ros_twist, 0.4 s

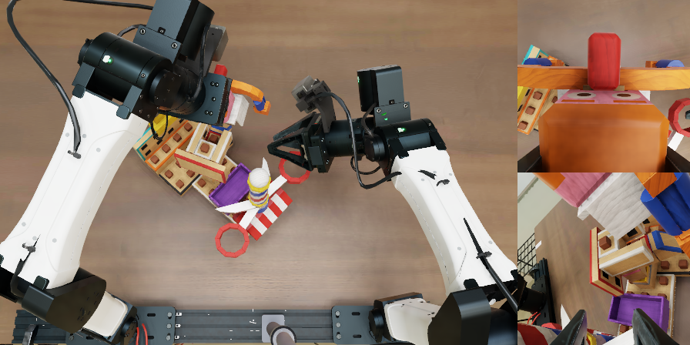R 290 -42 221, 9 90 -43, 73 -35 -58, 32. L 333 70 289, 32 -23 -92, -28 -95 14, 54. Camera 32 -2 896, 29 -1 -96, 0 -100 1

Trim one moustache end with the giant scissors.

right_twist: {linear: {x: 0.001, y: 0.000, z: 0.001}, angular: {x: 0.00, y: -0.01, z: -0.01}}
right_gripper: {position: 0.032}
left_twist: {linear: {x: -0.020, y: 0.007, z: -0.028}, angular: {x: 0.08, y: 0.05, z: -0.05}}
left_gripper: {position: 0.038}
